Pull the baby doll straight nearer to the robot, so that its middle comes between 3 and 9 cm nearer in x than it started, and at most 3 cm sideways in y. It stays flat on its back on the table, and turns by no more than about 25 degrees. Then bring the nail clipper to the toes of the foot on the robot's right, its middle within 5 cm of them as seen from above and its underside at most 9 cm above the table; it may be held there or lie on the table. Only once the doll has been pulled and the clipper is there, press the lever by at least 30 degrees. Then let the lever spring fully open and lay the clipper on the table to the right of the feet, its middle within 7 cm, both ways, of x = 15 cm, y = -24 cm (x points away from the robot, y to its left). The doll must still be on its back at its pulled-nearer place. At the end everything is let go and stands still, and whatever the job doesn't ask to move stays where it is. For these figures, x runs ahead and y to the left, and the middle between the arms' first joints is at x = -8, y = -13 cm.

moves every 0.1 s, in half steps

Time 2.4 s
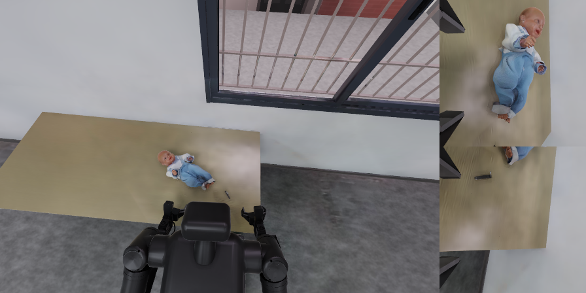C561 R550794303495560580600498508107e554730179 L437793309518560578598498479107e415730187

R493502504498498499500 L499498510503490497500
R488504507494496498500 L497498520504482495500
R477506514490492497489e551518527 L498496531505472491500e517522515
R469506520488488497489e562524538 L497494539507466490500e515528521
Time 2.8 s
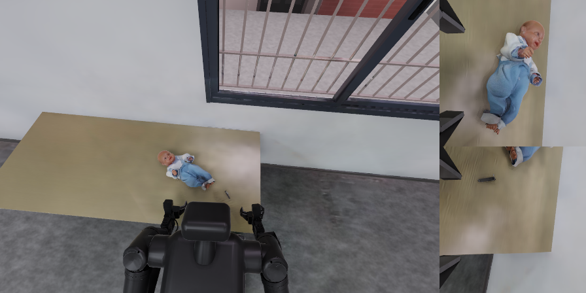C561 R547796304493565576599498511101e559732182 L435792314507557582600495495107e419732189

R460506524487482494483 L500494544508466488500
R457506527487484496489 L500494546508462488500
R458506530487484496485 L496492551510454486500e535542537
R458506532487484496489 L499494556511452484500e511546551
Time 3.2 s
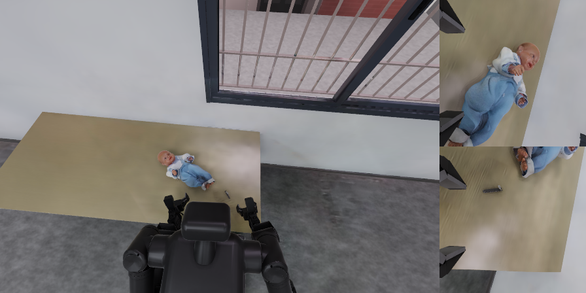C561 R540799307487574566597497523083e565741193 L433791323486552584596485525107e427740195

R453508533485484496483 L500496558511454484500
R449508535483482495488e516552598 L502494561513454485500
R450506536485482496483e514546599 L502498561511454484500e506554581
R459506536487484494489 L502500561511454484500e501552592
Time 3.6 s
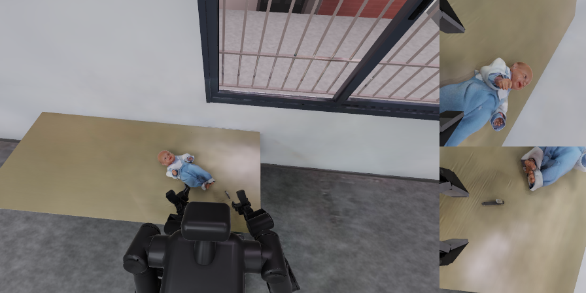C561 R530802312483583553594497535063e567750211 L431792333461550578578473556107e429749208

R458508532487486496485 L502496559511460489500
R456508531485484496490 L505498555511462489500
R458506530487486496486 L502500551510464488494e507532593
R463504529488488497491 L502498551510466488494e500528598
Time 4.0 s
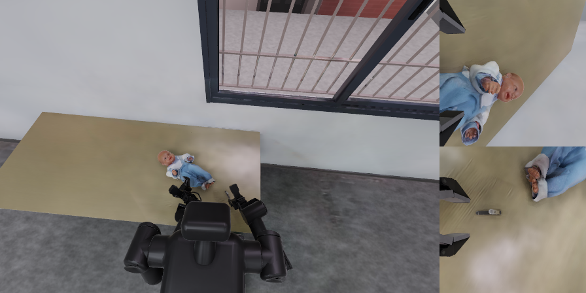C561 R522805316480589542590499544047e565755227 L430792342444549567556463574104e431756225

R469504520490490499491 L502496544508472492494
R493504519493494496495 L504496538506478493500
R503500518 L505498520503488497500e499506541
R502500509 L503496511e491502518
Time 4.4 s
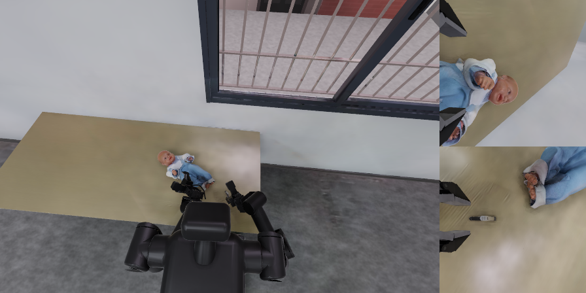C561 R519805319479590537588500547040e569754238 L430792347438549561545459579101e433759237

hold
hold
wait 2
R492512512 L478520525
R484522527500498500500 L456538552
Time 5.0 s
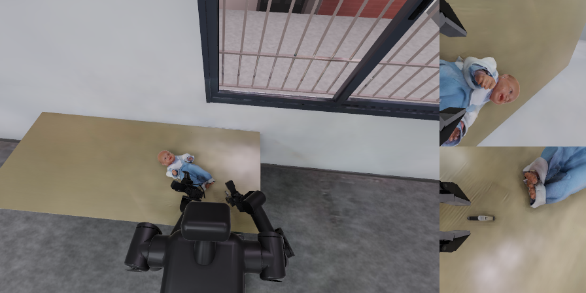C561 R518807321480591537588500548040e570754240 L429795351438549561546459579101e431759239

R479532538500496500495 L438540564e463502564
R475538543500496500495e508492554 L440536564e460500570
R486532529501498498495e511492541 L454524553
R495522517 L469516537
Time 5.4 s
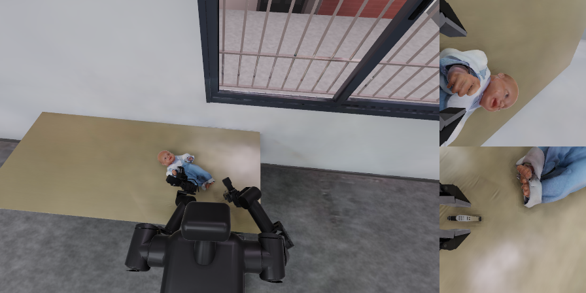C561 R514813327479591537587500549035e571753247 L419802361438549561545459579101e426759250

R498510506500500500464 L483508516500500500460e481496522
R499502502500500500465 L492500506500500500460e482498514
R499500502500500500477 L499496504501500502460
R499500502500500500492 L500500500500500500460
